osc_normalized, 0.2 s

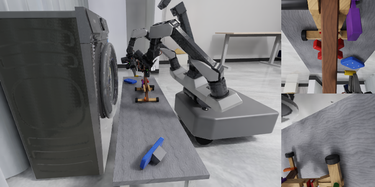R 330 -273 416, -7 67 -74, -24 -73 -64, 11. L 270 -80 495, -6 -84 -53, 100 -8 0, 32. Camera 451 1023 770, -12 -92 -37, -99 13 -1

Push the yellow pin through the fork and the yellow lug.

[0.062, 0.306, 0.064, 0.190, -0.059, 0.134, 1.00, 0.000, 0.000, 0.000, 0.000, 0.000, 0.000, 0.27]
